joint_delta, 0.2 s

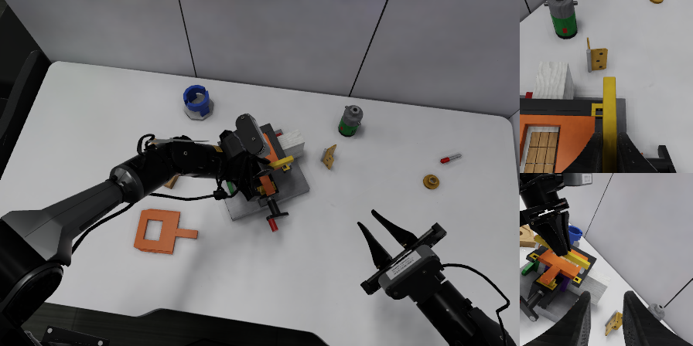R joints -10 66 -24 -76 -53 27, 292 -191 266, 73 65 -20, 67 -63 40, 21. L joints -29 110 -78 -49 29 66, 405 -6 161, 34 -61 -71, -84 -53 5, 9. Camera 101 -46 870, 38 6 -92, 16 -99 0

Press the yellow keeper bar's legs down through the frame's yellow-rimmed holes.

R500500500500500500501 L506509508483485542491
